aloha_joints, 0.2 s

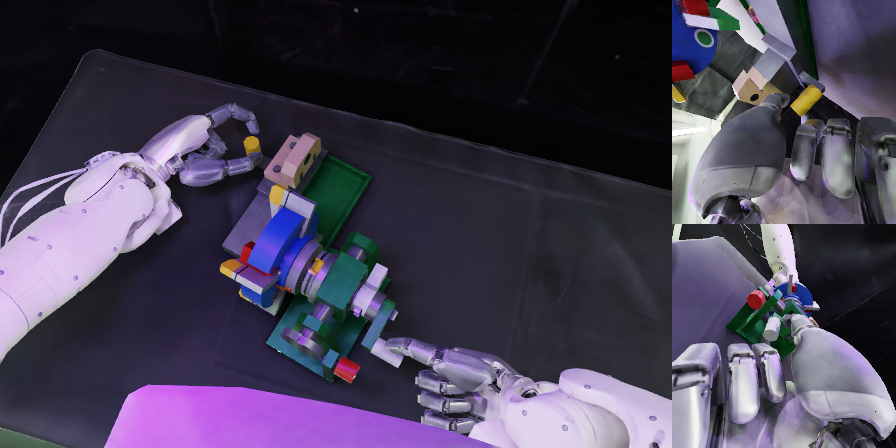R joints 93 -55 -40 111 21 -6 -9, 328 -31 105, 2 100 -1, -1 1 100, 35, tips -46 -71 200, -42 -113 200, -21 -75 99, -2 -79 92, 15 -87 82. L joints 46 -40 31 54 -75 -8 18, 586 226 71, 34 -80 -50, 92 40 0, 33, tips -48 76 198, -46 118 199, -20 75 102, 0 77 96, 19 83 84. Camera 187 3 796, 38 9 -92, 24 -97 0
[0.806, -0.696, 0.542, 0.950, -1.302, -0.134, 0.311, 0.35, -0.048, 0.076, 0.198, -0.046, 0.118, 0.199, -0.020, 0.075, 0.102, 0.000, 0.077, 0.096, 0.019, 0.083, 0.084, 1.619, -0.963, -0.698, 1.945, 0.371, -0.110, -0.160, 0.36, -0.046, -0.071, 0.200, -0.042, -0.113, 0.200, -0.021, -0.075, 0.099, -0.002, -0.079, 0.092, 0.015, -0.087, 0.082]

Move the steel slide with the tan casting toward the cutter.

[0.796, -0.732, 0.549, 0.982, -1.292, -0.127, 0.312, 0.37, -0.047, 0.077, 0.198, -0.045, 0.117, 0.199, -0.020, 0.075, 0.102, 0.000, 0.077, 0.095, 0.019, 0.083, 0.084, 1.634, -0.997, -0.711, 1.944, 0.354, -0.084, -0.181, 0.39, -0.046, -0.071, 0.200, -0.042, -0.113, 0.200, -0.021, -0.075, 0.099, -0.002, -0.079, 0.093, 0.015, -0.087, 0.082]
